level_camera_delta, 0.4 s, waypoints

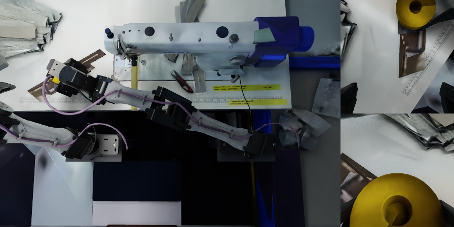R -425 816 239, -82 45 37, 41 0 91, 78. L -552 698 200, 31 93 21, 54 2 -84, 85. Camera 853, -2 99 11, 100 2 0

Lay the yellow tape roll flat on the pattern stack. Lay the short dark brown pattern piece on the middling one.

R503518501499499499496 L500500500500500500501
